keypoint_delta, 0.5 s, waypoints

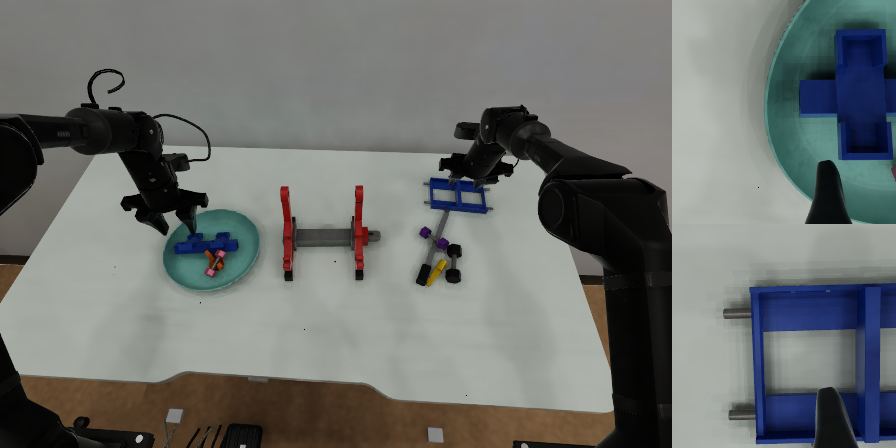R 288 594 535, 3 97 26, 99 0 -12, 46. L -304 561 391, 0 99 -10, 100 0 6, 47. Camera 658, 0 82 58, 100 0 0

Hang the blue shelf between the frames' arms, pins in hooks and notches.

R501521505518501497483501501 L500500500495500499504500499
